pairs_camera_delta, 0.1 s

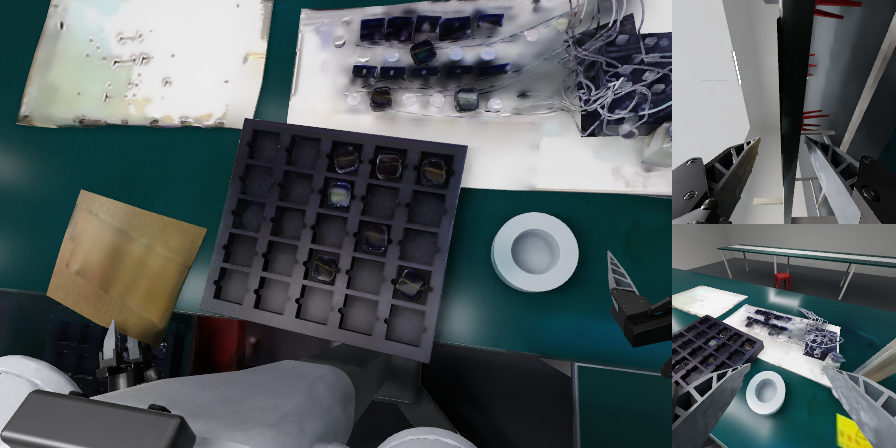R 333 25 497, -7 -66 74, 93 -30 -18, 82. L -444 209 980, -20 -96 21, 22 17 96, 52. Camera 879, -22 -16 -96

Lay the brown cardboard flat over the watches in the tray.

L: position x=-2 y=-6 z=+0 rotation rx=+0.3 ry=-0.1 rz=+0.2 grip=+1
